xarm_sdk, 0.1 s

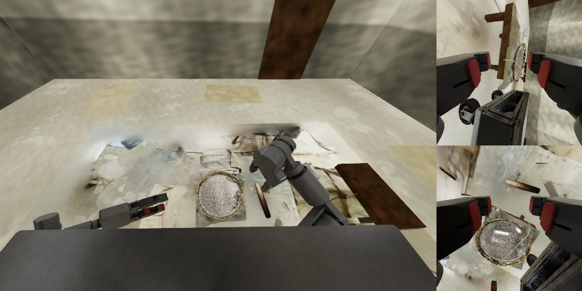R 554 -272 440, 24 -8 -97, -89 -41 -19, 106. L 448 306 354, 45 -81 -36, 8 -37 93, 106. Base. Camera 137 -1 1209, 67 -3 -74, -2 -100 2
right.set_servo_cartesian([553.5, -272.1, 440.0, -169.2, -9.8, -67.2])
right.set_gripper_position(850)
left.set_servo_cartesian([447.7, 305.9, 353.6, 111.4, -6.0, 26.8])
left.set_gripper_position(850)
base.move(0.0, 0.0, 0.0)

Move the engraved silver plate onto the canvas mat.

right.set_servo_cartesian([550.0, -270.4, 438.8, -169.8, -8.5, -69.7])
left.set_servo_cartesian([444.7, 304.0, 353.4, 109.6, -4.1, 27.2])
